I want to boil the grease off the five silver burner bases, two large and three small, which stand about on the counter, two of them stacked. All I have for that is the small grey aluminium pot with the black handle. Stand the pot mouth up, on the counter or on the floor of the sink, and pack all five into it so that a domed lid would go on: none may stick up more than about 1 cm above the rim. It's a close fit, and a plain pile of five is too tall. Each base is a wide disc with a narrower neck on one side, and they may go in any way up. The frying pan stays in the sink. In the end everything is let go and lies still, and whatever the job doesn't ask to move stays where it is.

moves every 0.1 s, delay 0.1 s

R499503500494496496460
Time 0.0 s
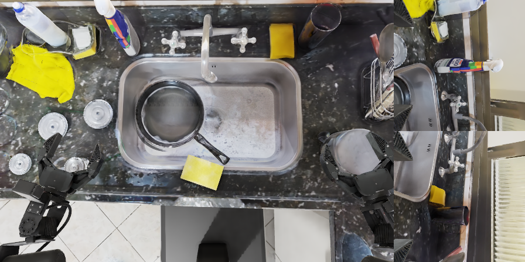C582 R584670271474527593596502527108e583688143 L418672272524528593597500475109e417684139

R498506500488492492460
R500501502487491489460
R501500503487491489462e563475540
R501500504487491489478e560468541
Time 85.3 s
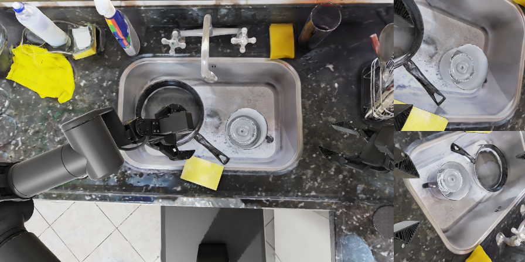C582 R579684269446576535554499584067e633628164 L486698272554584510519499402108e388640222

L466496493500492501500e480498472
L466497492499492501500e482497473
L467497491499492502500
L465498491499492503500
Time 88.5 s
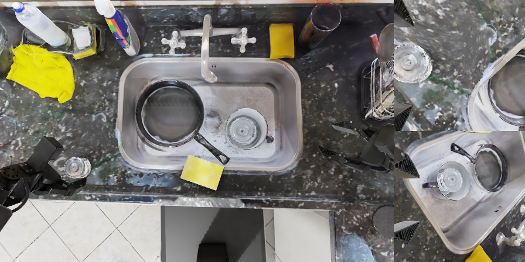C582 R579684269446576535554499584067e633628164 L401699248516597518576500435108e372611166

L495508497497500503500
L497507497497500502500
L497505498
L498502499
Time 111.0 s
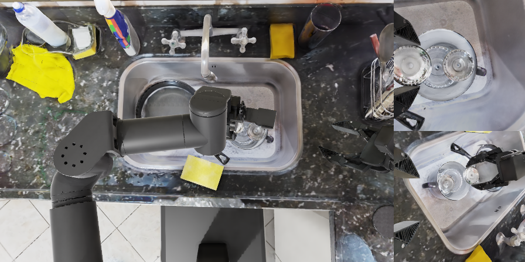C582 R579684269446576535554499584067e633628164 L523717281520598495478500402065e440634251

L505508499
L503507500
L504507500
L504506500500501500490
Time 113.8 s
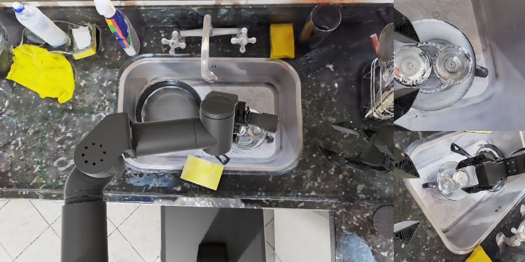C582 R579684269446576535554499584067e633628164 L526728280519598495477500403071e444639250

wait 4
L498481499500499499500
L496462498499498498500
L490461497500496495500
L484471493500494493500
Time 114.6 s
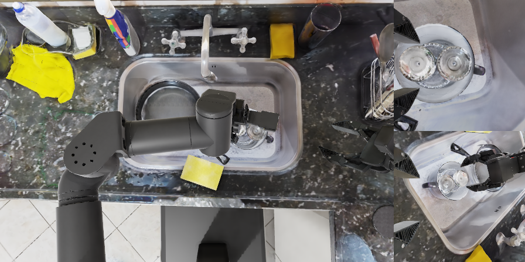C582 R579684269446576535554499584067e633628164 L523717279522597496480500402071e439637250

L479477489499493492500
L481478488499493492500
L481478488499493492500
L481478488499493492500
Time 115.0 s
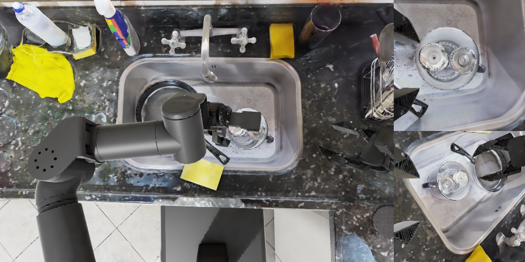C582 R579684269446576535554499584067e633628164 L514708275533594498490501400071e424638247

L481478489499492491500
L481477490499492490500
L481476491499492490500
L482475493500491490500e466505479
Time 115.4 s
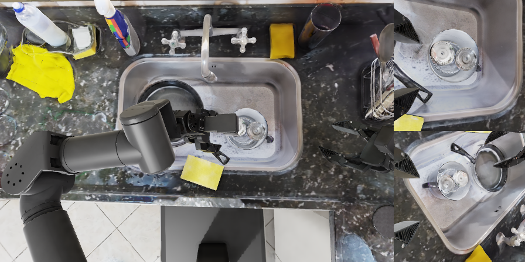C582 R579684269446576535554499584067e633628164 L506699271545590501502500400071e410642240

L483474494501490488500e466503476
L483473497502490488500
L483473497501490488500
L484473496501491487500
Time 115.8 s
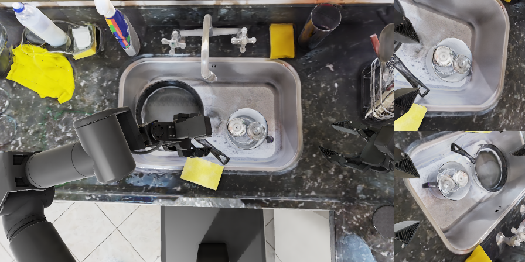C582 R579684269446576535554499584067e633628164 L499688269558581510516500401071e397644230

L490484499501494492500e478497478
L496496500500498498500e491495492
hold
hold
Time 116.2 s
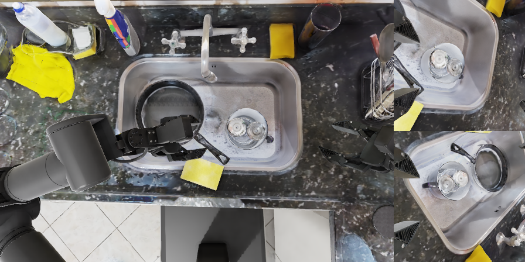C582 R579684269446576535554499584067e633628164 L496684268562577514521500402071e391644224

hold
hold
hold
hold
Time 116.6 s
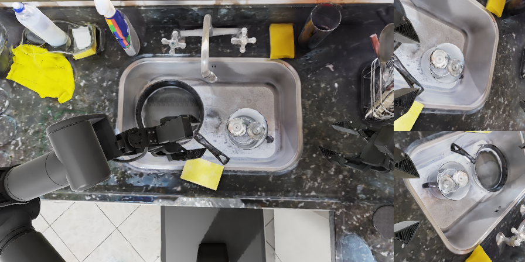C582 R579684269446576535554499584067e633628164 L496684268563577513521500402071e391644225

hold
hold
hold
hold
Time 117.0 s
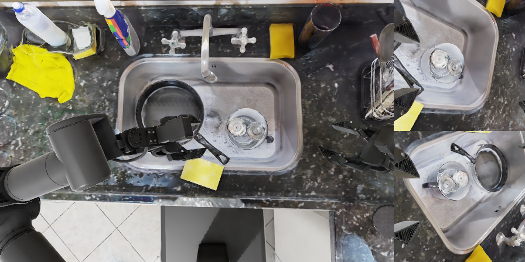C582 R579684269446576535554499584067e633628164 L497684268563577513521500402071e391644225

hold
hold
hold
hold
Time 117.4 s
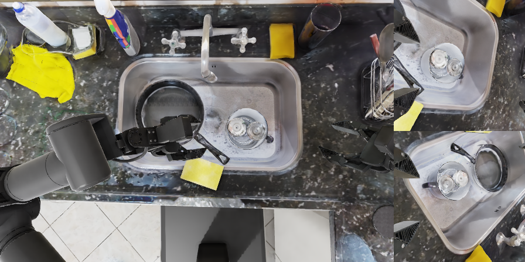C582 R579684269446576535554499584067e633628164 L497684268563577513521500402071e391644225

done
